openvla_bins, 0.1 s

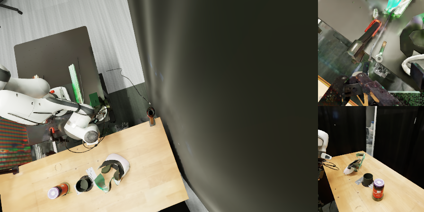R -483 134 1178, -39 -7 92, 59 -79 18, 65. Camera 1258, 0 -24 -97

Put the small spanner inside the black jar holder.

123 124 133 128 131 140 72
